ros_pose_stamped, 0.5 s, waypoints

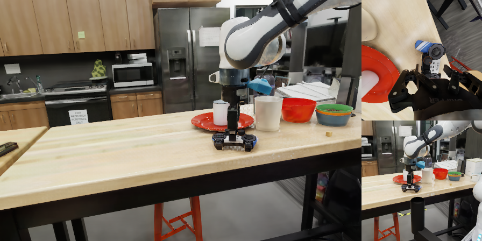R 513 100 39, -1 2 -100, -63 78 2, 80. Camera 29 623 305, 80 -54 -28, -57 -82 -6
pose: {position: {x: 0.5134, y: 0.0997, z: 0.0388}, orientation: {x: 0.334, y: -0.943, z: -0.010, w: 0.001}}
gripper: {position: 0.0799}

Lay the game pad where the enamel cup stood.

pose: {position: {x: 0.5127, y: 0.0966, z: 0.0241}, orientation: {x: 0.337, y: -0.941, z: -0.001, w: 0.003}}
gripper: {position: 0.0804}
